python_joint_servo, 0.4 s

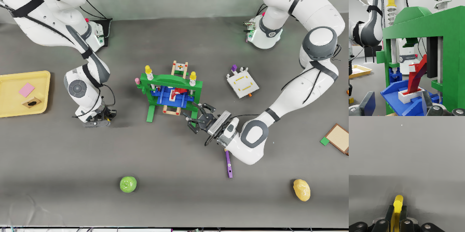R joints 12 22 6 -135 -9 157 24, 480 -353 17, 0 0 -100, 5 -100 0, 8. L joints -159 -86 113 -75 -15 100 112, 501 71 191, -64 -77 1, -77 64 0, 60. Camera 827 39 1061, -32 -4 -95, 0 100 -4
right.servo_j([0.208, 0.390, 0.099, -2.353, -0.153, 2.740, 0.415])
right.gripper.move(0.008)
left.servo_j([-2.774, -1.496, 1.981, -1.309, -0.266, 1.752, 1.953])
left.gripper.move(0.060)

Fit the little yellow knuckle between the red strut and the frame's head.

right.servo_j([0.189, 0.389, 0.115, -2.356, -0.139, 2.734, 0.397])
right.gripper.move(0.000)
